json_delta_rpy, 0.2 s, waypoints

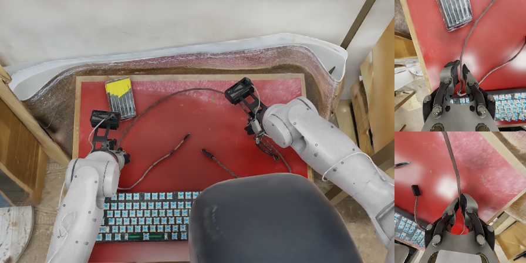R 497 -130 63, 35 21 -91, 51 -86 0, 5. L 461 232 54, 49 -10 -87, -21 -98 -1, 4. Camera 79 66 1284, 32 -4 -95, -12 -99 0

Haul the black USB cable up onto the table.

{"right": {"position": {"x": -0.7, "y": 0.5, "z": -18.0}, "rotation": {"roll": -0.8, "pitch": 1.6, "yaw": -0.1}, "grip": 0.00}, "left": {"position": {"x": -0.3, "y": 2.6, "z": -11.9}, "rotation": {"roll": 0.3, "pitch": 2.0, "yaw": 0.0}, "grip": 0.00}}
